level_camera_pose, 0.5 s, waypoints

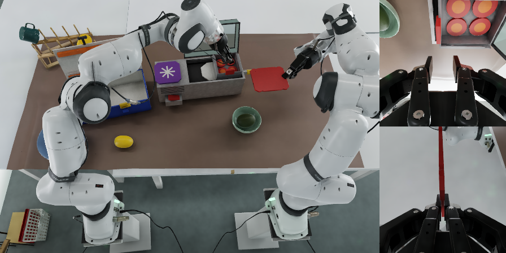R 373 862 645, -76 -1 -65, 0 100 -2, 7. L 174 907 774, 50 86 7, -13 0 99, 32. Camera 1163, 0 90 44, 100 0 0
R593716411424499435500600498007 L543727443550586507487500599032

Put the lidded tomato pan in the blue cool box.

R593715411424500435501600499000 L545733442551586506488500599032
